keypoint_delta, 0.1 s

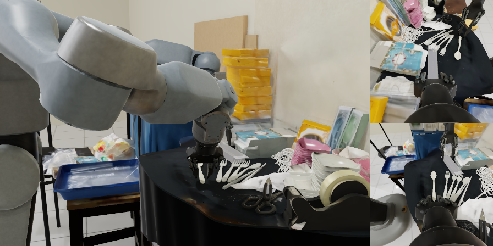R 46 362 863, -4 82 57, 100 0 7, 28. L 126 357 1123, 15 90 -40, -94 0 -35, 63. Camera 379, 0 24 97, 100 0 0

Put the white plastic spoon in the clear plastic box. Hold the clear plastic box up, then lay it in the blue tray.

R501504500496500499505499499 L501499500505500502496500499
